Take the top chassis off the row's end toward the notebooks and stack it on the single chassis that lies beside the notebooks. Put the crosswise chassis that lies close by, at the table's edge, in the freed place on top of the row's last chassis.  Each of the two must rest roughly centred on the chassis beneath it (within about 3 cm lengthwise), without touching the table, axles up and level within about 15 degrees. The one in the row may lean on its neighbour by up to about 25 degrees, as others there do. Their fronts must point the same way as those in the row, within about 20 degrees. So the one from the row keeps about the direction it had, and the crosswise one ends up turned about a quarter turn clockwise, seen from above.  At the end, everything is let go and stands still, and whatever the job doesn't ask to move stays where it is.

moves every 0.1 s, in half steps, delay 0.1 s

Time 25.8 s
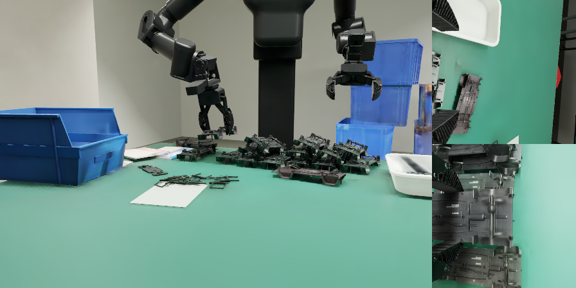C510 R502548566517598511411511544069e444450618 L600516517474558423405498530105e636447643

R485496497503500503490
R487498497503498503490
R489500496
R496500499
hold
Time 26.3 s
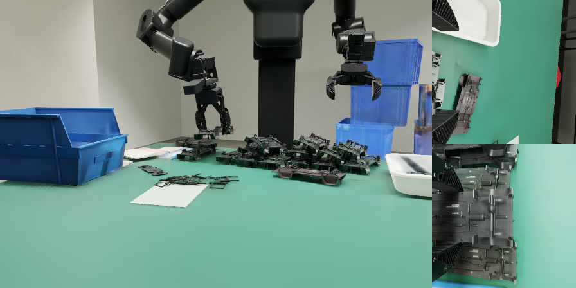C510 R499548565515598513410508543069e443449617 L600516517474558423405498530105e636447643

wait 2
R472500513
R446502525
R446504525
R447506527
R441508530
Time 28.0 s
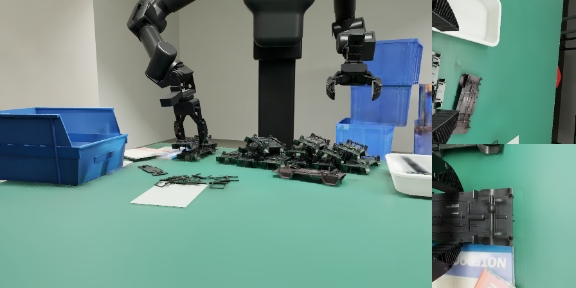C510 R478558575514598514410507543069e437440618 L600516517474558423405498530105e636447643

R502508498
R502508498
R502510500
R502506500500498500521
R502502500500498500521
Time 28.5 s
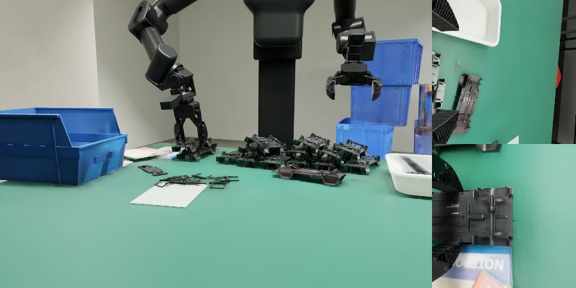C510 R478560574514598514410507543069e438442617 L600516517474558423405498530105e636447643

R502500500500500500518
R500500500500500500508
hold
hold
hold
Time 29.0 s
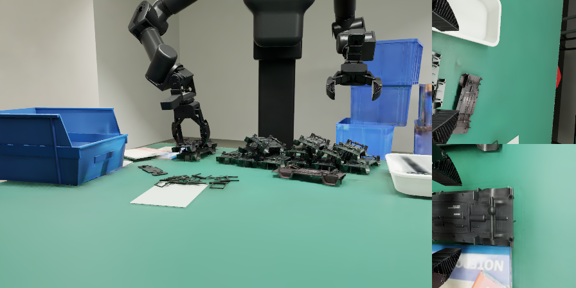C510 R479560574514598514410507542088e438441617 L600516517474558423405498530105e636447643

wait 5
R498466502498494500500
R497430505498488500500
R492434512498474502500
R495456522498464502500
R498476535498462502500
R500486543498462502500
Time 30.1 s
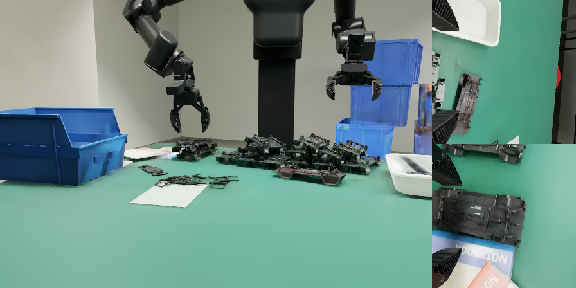C510 R477549577509599514403506523088e432431615 L600516517474558423405498530105e636447643

R503496551500460500500
R503500551500460500500
R503502549500462502500
R505502550502462500500
R505502550500462500500
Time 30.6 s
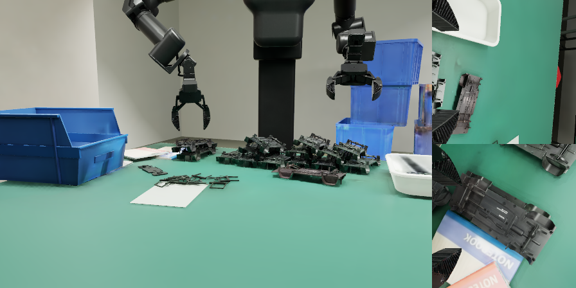C510 R477548588502599515401504488088e430428614 L600516517474558423405498530105e636447643

R502500547498462500500
R506500552502462500500
R504502552502462502500
R505502548500464500500
R507500548500464498500
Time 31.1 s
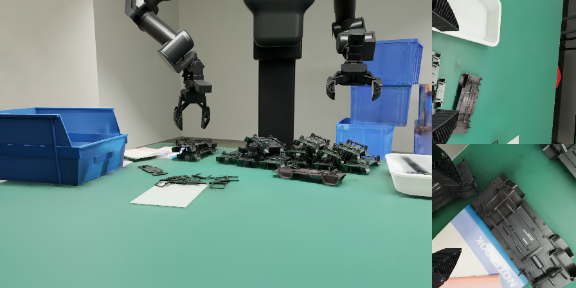C510 R476549599495599513411502454088e430427615 L600516517474558423405498530105e636447643

R504500552500462500500
R506500554502462502500e506506517
R509500555502462500500
R510502553500462500500
R507500556502478500500
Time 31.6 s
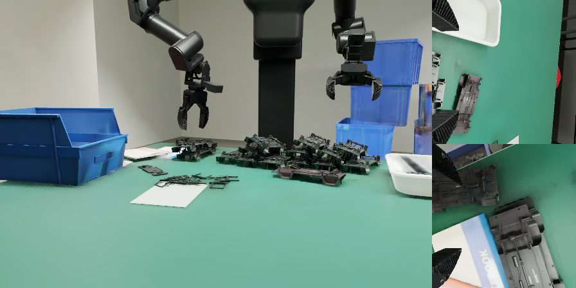C510 R475550609489599508433499426088e431427617 L600516517474558423405498530105e636447643

R509500549503494497500
R500500537
R499500531502496500500
R498500525
R499500523
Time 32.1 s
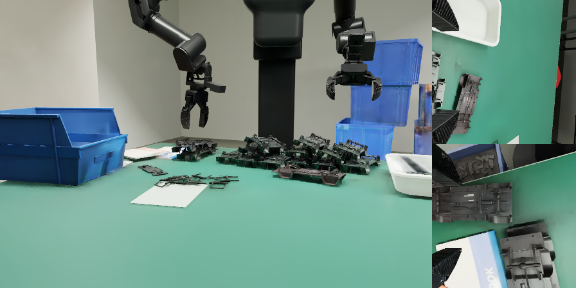C510 R476550618489599508439500421088e431426619 L600516517474558423405498530105e636447643

R498500519
R498500519
R498500517500498502500
R500500516
R503500512
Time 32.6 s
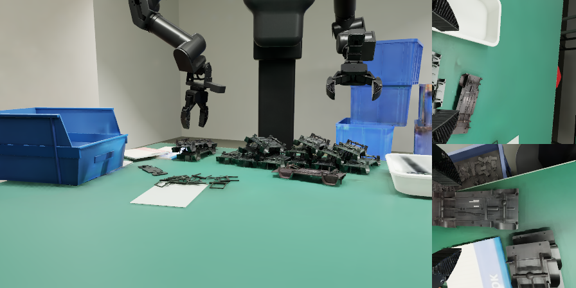C510 R476550622489599508439500420088e431426619 L600516517474558423405498530105e636447643

R502500508
hold
hold
hold
hold
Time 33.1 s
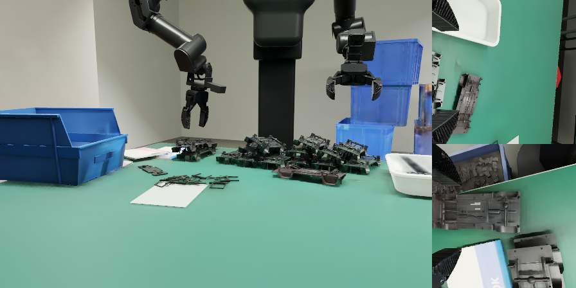C510 R476550623489599508440500420088e432426620 L600516517474558423405498530105e636447643

hold
R504526507500500498500
R509548514499502496500
R508540517
R504534507
R502534500
R502530498
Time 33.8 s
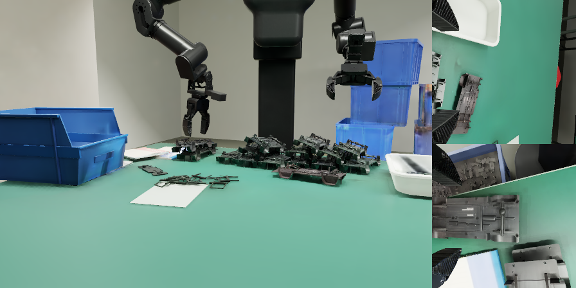C510 R478559626490599508439501421088e435431624 L600516517474558423405498530105e636447643

R499524496
R501520496
R501516496
R502514498
R500514498
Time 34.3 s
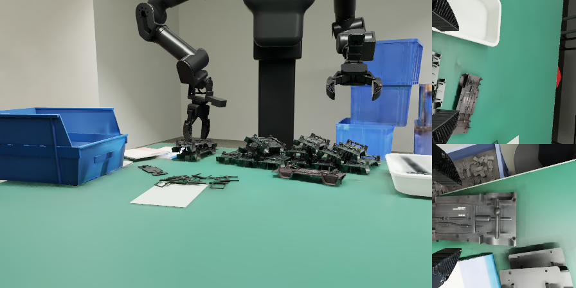C510 R478565626490599508439501421088e437435625 L600516517474558423405498530105e636447643

R500514498
R499514496
R501508496
R502502498
hold
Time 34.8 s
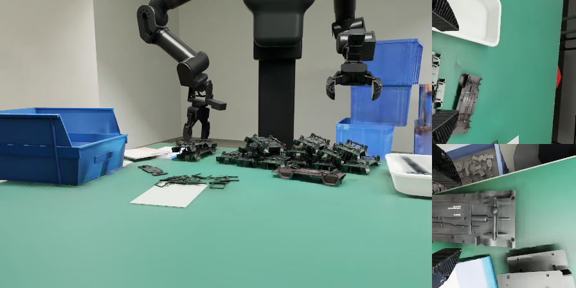C510 R478568626490599508439501421088e438437626 L600516517474558423405498530105e636447643

hold
R502500498502502498460
R502500498502502498460
R497500495500500500460
R497500497500500500463
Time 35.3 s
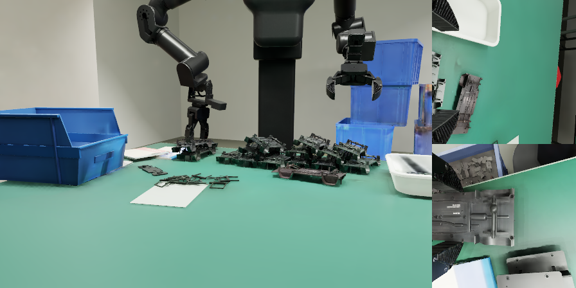C510 R478567626491599509438502421068e438436625 L600516517474558423405498530105e636447643

R500500498500500500463
R500500498500500500463
R500454498
R500406498
R505408495500516498490
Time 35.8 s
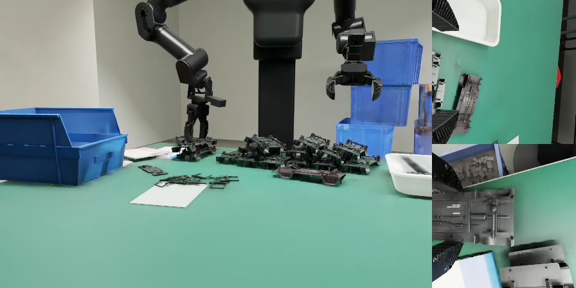C510 R478561625491599509438501422069e436433624 L600516517474558423405498530105e636447643

R510428491502532498490
R510446473500536500490
R515456460500536498490
R521472448500536498490
R519486440498536500490
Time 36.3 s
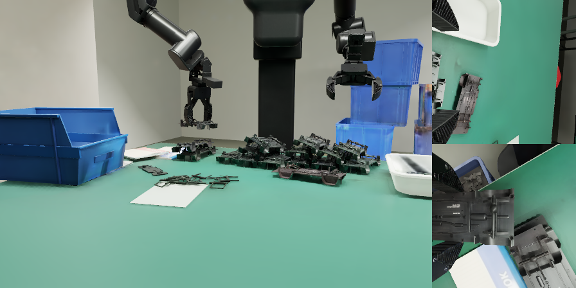C510 R481546620495599512418503443069e429421616 L600516517474558423405498530105e636447643

R524496435498538498490
R524500433498538498490
R521502432498538498490
R524502433498538498490
R522502433498538500490e516534523
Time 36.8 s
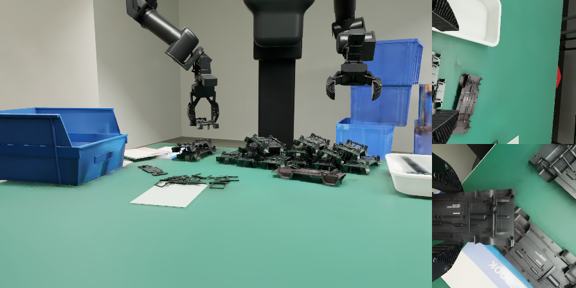C510 R487544605501599513403504475069e430424616 L600516517474558423405498530105e636447643

R524500435500538498490e520538526
R522500435500538498490
R521502438498538500490
R524502435498538498490
R527500437500538498490
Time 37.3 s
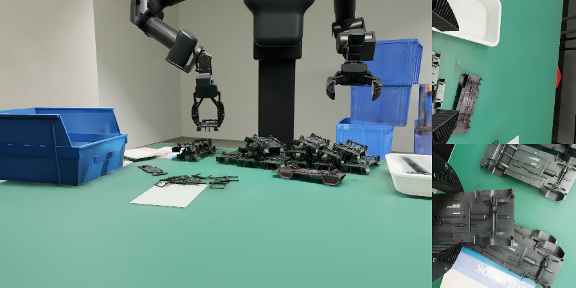C510 R494544589506599512401505509069e434433621 L600516517474558423405498530105e636447643

R513502460500522500490
R513502466498520498490
R515500466500524500490
R516500463500524500490
R511500475500514498490
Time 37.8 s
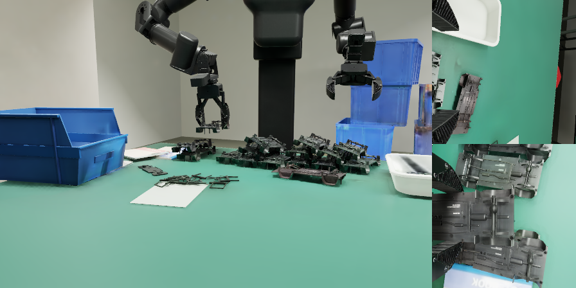C510 R498544578509599510406505532069e439440623 L600516517474558423405498530105e636447643

R508500482500510498490
R506500482500512500490
R508500482500512500490
R507500484500510500490
R507500486500510498490
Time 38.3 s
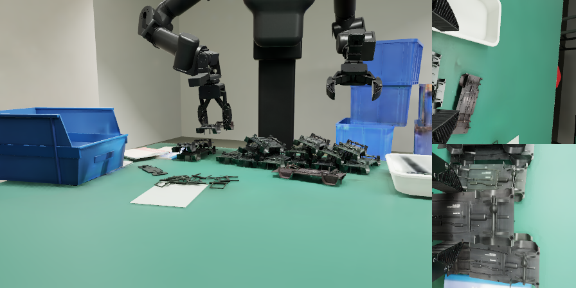C510 R500544573511599508410506542069e442444624 L600516517474558423405498530105e636447643

R508500488500508498490
R506500488502508500490
R506500488502508500490
R505502493
hold
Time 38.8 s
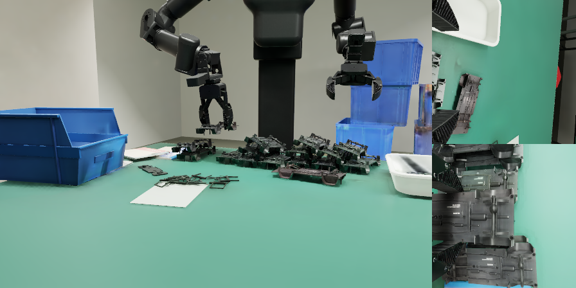C510 R501544570512599508413507548069e444447624 L600516517474558423405498530105e636447643

hold
hold
hold
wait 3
R525508484498500500490
R549518470498500498490
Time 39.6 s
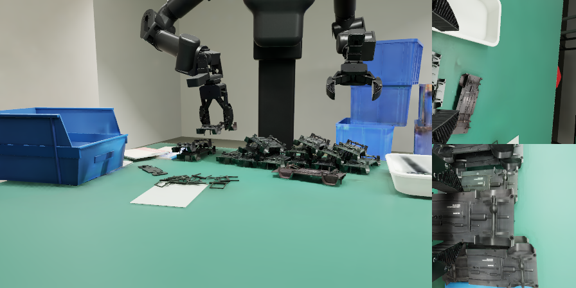C510 R502545569511599508413506549069e445448624 L600516517474558423405498530105e636447643

R561520463497500497490
R544532469496500499490
R532538478
R520536489
R516528490
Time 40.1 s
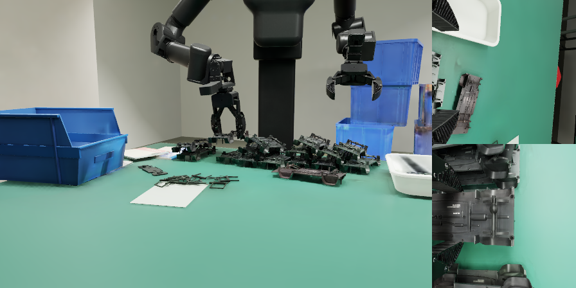C510 R512552563512599506413508549069e454459621 L600516517474558423405498530105e636447643

R514522491500500498490
R511516493e502506489
R505514495e498502490
R502514498
R500514498
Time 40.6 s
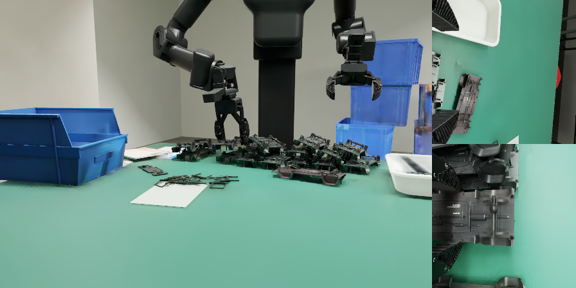C510 R515557561513599506413509549069e457462618 L600516517474558423405498530105e636447643

R500514500
R502514500
R502512500
R502506500
hold
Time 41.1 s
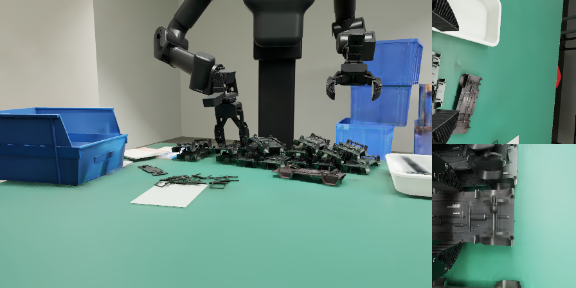C510 R515560561513599506413509549069e457463617 L600516517474558423405498530105e636447643

hold
hold
R500500500498500500514
R500500500498500500512
R500498502500500500510
R500500502500500500505
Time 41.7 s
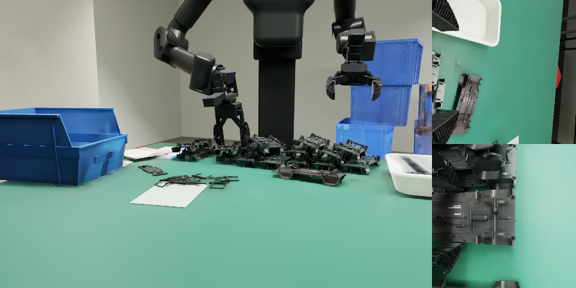C510 R515560561513599505413509549077e457463618 L600516517474558423405498530105e636447643

hold
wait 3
R497460503
R495420505
R492402502
R492402502
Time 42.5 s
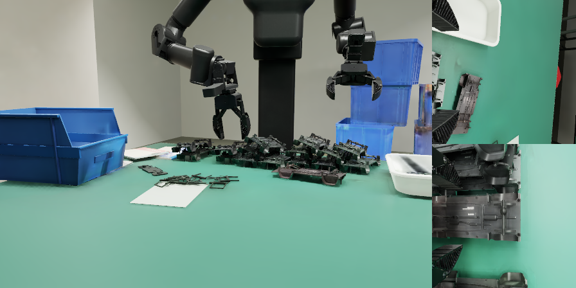C510 R514550562513599505413509549080e454460619 L600516517474558423405498530105e636447643

R496444499
R497484497
R498500500
hold
hold
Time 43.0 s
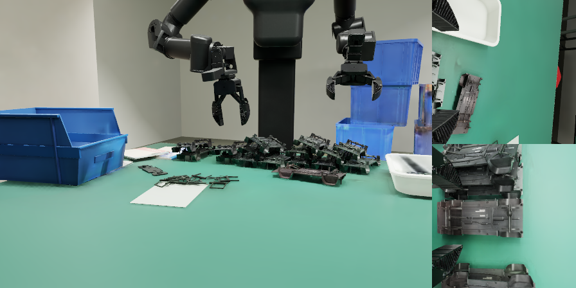C510 R514540563513599505413509549080e451456621 L600516517474558423405498530105e636447643

hold
hold
hold
hold
hold
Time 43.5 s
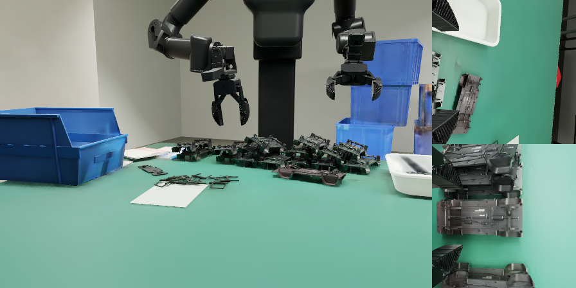C510 R514540563513599505413509549080e451456621 L600516517474558423405498530105e636447643

hold
hold
hold
hold
hold
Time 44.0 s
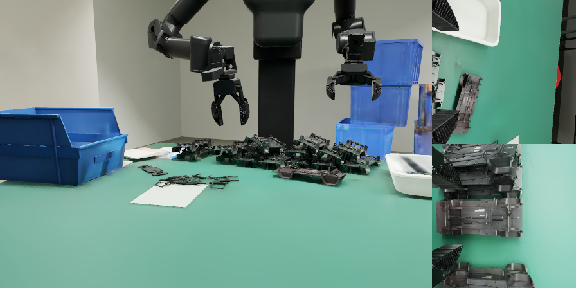C510 R514540563513599505413509549080e451456621 L600516517474558423405498530105e636447643

done
